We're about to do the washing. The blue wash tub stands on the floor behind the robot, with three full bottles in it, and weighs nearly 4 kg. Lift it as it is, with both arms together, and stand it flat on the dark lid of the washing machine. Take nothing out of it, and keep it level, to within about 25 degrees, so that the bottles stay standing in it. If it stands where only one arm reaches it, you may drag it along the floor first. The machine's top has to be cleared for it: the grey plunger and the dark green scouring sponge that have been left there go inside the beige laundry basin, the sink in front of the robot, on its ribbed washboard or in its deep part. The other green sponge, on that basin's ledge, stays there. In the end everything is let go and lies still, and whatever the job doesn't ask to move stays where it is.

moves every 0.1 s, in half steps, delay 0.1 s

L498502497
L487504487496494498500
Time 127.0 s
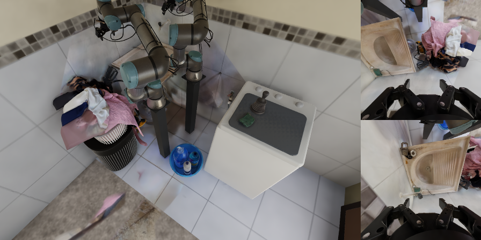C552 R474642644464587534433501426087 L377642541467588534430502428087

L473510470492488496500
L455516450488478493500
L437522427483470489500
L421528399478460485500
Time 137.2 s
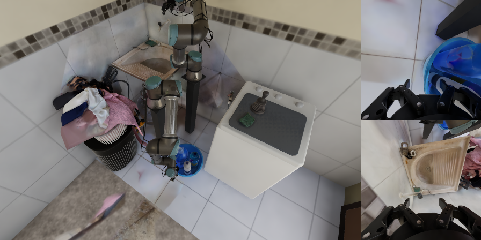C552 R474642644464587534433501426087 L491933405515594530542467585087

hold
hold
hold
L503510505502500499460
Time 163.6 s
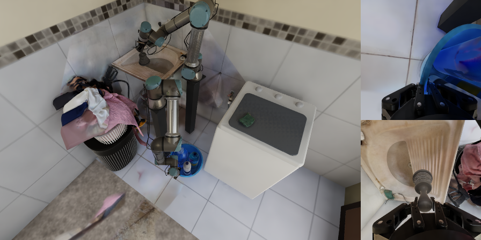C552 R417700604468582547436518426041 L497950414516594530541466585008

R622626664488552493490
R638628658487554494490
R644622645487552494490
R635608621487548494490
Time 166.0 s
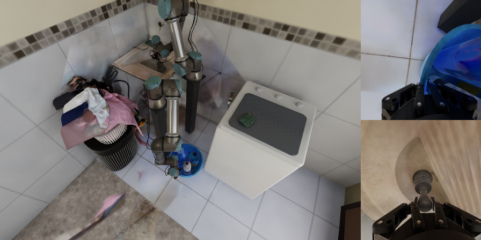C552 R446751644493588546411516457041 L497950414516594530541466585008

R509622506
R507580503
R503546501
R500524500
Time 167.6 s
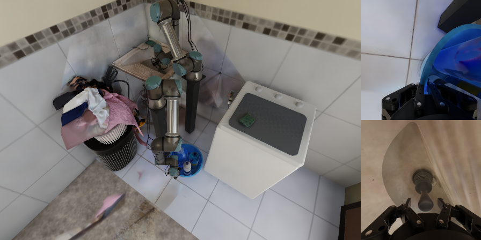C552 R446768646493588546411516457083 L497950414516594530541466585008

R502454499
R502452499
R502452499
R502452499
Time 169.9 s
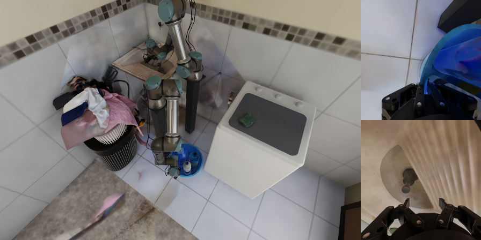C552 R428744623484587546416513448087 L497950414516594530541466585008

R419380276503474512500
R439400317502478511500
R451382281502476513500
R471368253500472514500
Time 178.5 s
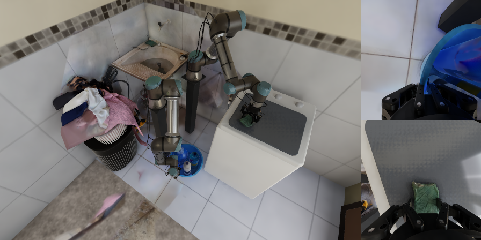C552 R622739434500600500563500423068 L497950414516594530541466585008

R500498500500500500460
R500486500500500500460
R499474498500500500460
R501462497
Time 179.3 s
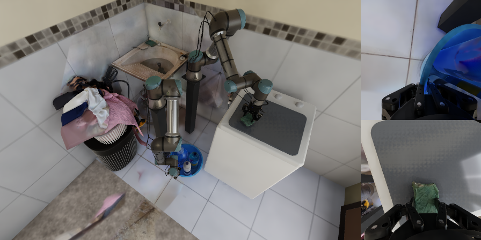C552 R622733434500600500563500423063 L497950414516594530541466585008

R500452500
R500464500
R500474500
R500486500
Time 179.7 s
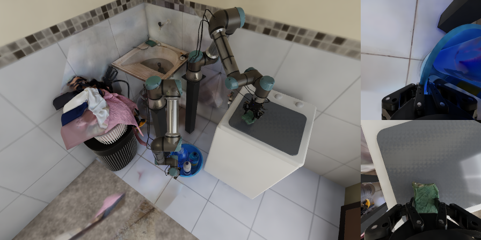C552 R622728434500600500563500423063 L497950414516594530541466585008

R500492500
hold
hold
hold
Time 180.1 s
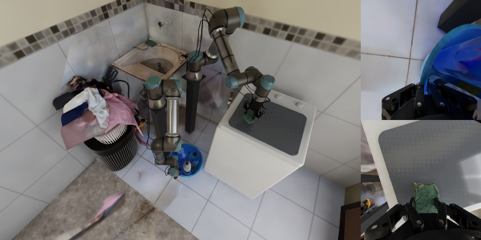C552 R622726434500600500563500423063 L497950414516594530541466585008

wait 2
R493498497
R473488489499506498490
R442474478498512497490
R403456466497520495490
R359438457496530493490
R315420452493538493490
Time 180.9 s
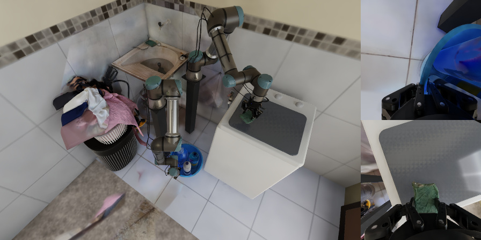C552 R616723431501600499560498420063 L497950414516594530541466585008

R273406454491548489490
R315424467493538493490
R288416477490544492490
R261406490487552492490
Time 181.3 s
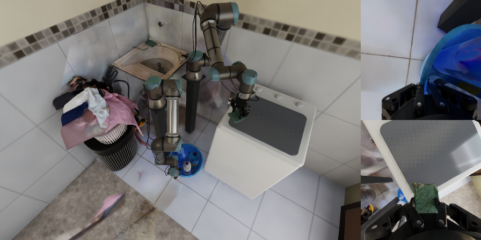C552 R593713425504600495545494411063 L497950414516594530541466585008

R306426496490542492490
R270414511487550492490
R242406531486558493490
R290424531488548493490
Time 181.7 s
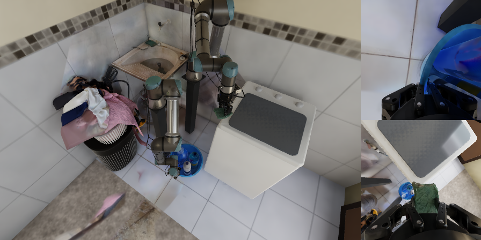C552 R567702424506599489527488405063 L497950414516594530541466585008

R261414555486556493490
R244410581482564495490
R293428572485552496490
R275422598483560497490
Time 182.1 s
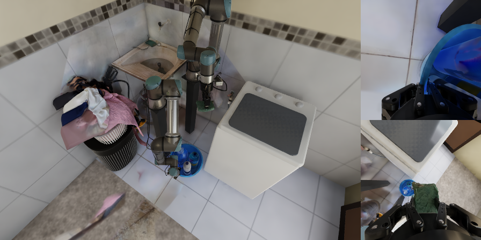C552 R538691429505598481504481402063 L497950414516594530541466585008

R268422627482566498490
R317440607484554498490
R306436635483560499490
R309438657479566502490
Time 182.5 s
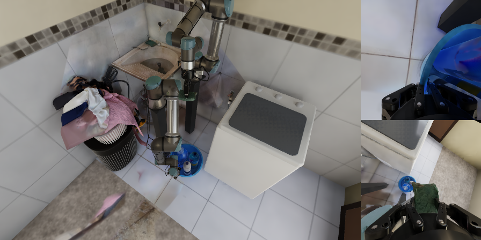C552 R511682441500596473479474406063 L497950414516594530541466585008

R351452630484554501490
R349454652482560502490
R355458668482566505490
R356460691481574508490
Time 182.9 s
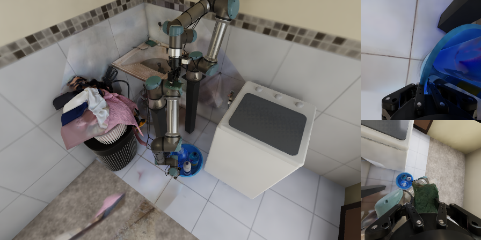C552 R490675458492594467457467416063 L497950414516594530541466585008

R363464706478578510490
R381472708479578512490
R400480700480576513490
R418488688483574514490
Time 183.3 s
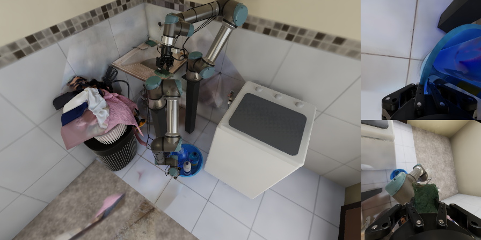C552 R473670482478590464435458436063 L497950414516594530541466585008

R434496673486568514490
R449502656487564513490
R461506636489556512490
R472510617491550511490
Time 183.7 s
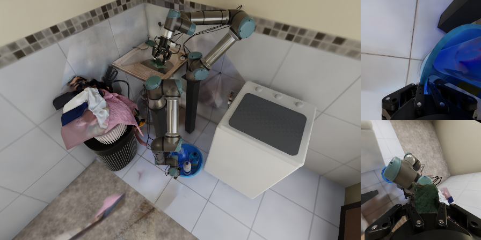C552 R464668503462586467423450460063 L497950414516594530541466585008

R477510596494542509490
R485510575496534508490
R489508553496524505490
R493508533498514504490
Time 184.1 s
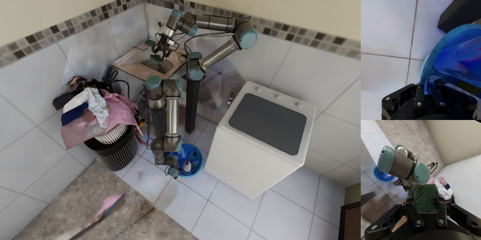C552 R461669516452583472419446477063 L497950414516594530541466585008

R498506518498508501490
R498506508
R499504503
R501504502
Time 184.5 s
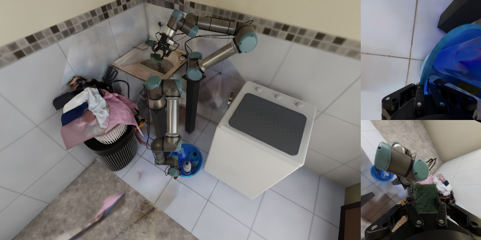C552 R460669519450582474419445481063 L497950414516594530541466585008

hold
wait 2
R492504503
R472514516503500498490
R442530536506500494490
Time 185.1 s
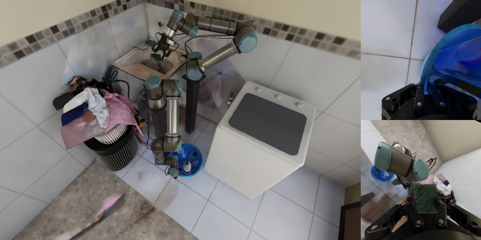C552 R460670519450583474419445481063 L497950414516594530541466585008

R405552563508500490490
R374576595510500486490
R348604629512500482490
R334634662512500478490
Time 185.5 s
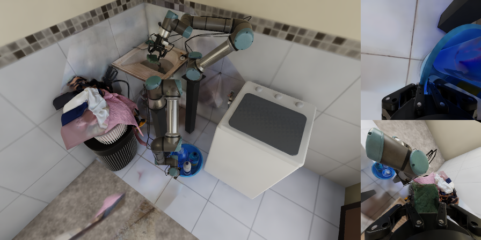C552 R453674524453585476417448480063 L497950414516594530541466585008

R371612635508500483490
R375636659507500481490
R383660683504500481490
R412632649503500483490
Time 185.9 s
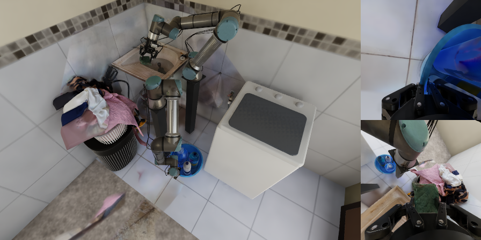C552 R433690544461590480413457478063 L497950414516594530541466585008

R421662677501498480490
R437686695498498479490
R454652660497498485490
R468676677495498484490
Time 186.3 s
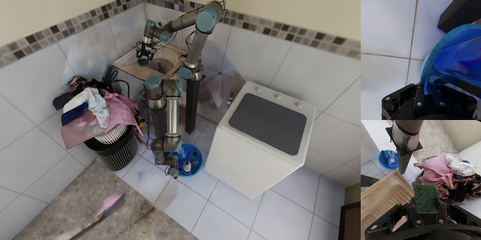C552 R424707561467592480410463477063 L497950414516594530541466585008

R488694681493498486490
R497656644494498487490
R513672647492498488490
R530676640491498489490
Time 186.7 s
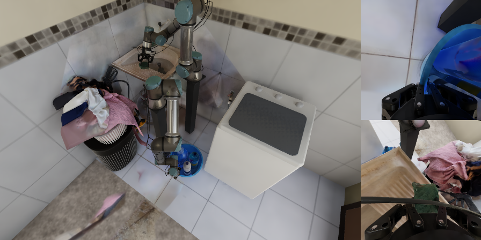C552 R420728583474594478408469478063 L497950414516594530541466585008

R542682636489498491490
R550674623488498493490
R549652599489498495490
R540614572491498497490
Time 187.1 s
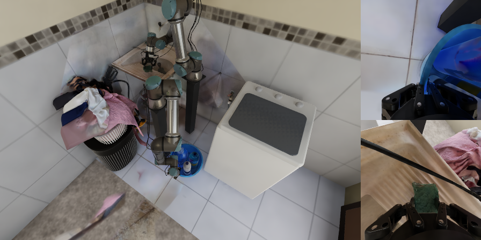C552 R425752601479594473406473478063 L497950414516594530541466585008

R529574543493498497490
R517544525
R507522514
R501510509
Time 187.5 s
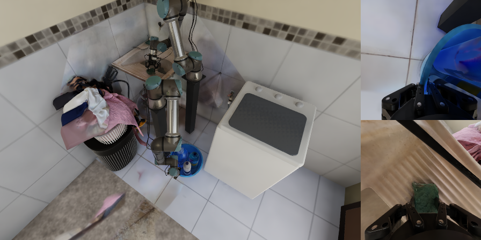C552 R429762607480593470406473478063 L497950414516594530541466585008

R499504506
R498502504
hold
hold
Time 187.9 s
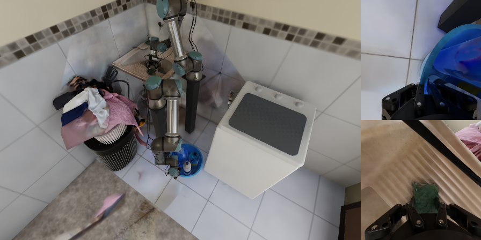C552 R429763608480593470406473478063 L497950414516594530541466585008

hold
R500500500501500502525
R500500500500500500525
R502500499500500500525
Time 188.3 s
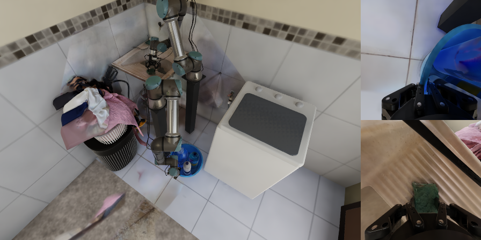C552 R429763608480593470406473478063 L497950414516594530541466585008

R502500496500500500525
R503488498500500500519
R504476502500500500505
R503464505
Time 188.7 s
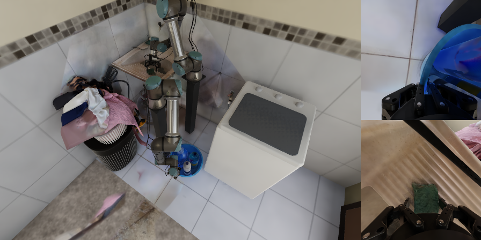C552 R429763608480593470406473478087 L497950414516594530541466585008

R504456507
R504452509
R504450509
R504450509
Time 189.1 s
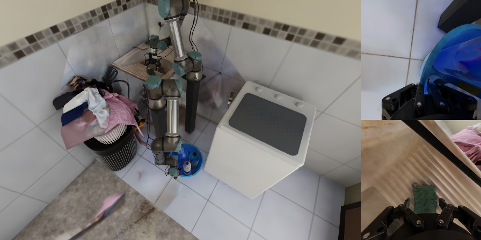C552 R429759608480593470406473478087 L497950414516594530541466585008

R504450509
R503462508
R502472506
R501484504
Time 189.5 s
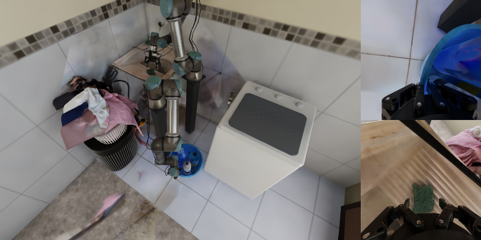C552 R430753609480593470406473478087 L497950414516594530541466585008

R501490504
R498494504
R498496504
R498498504
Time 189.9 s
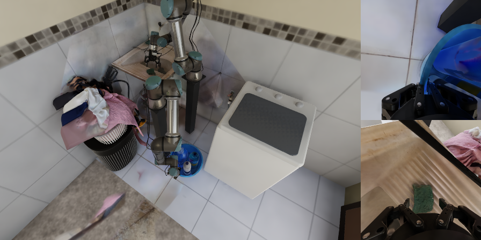C552 R430752609480593470406473478087 L497950414516594530541466585008

hold
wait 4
R496494493501496502500
R482474476505486504500
R460440447513470508500
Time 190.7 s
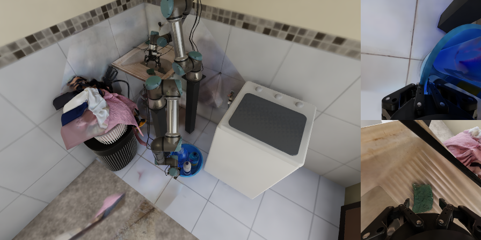C552 R430751610480593470406473478087 L497950414516594530541466585008

R439398408519448514500
R422356364528428520500
R416314316535408527500
R435344344527424523500
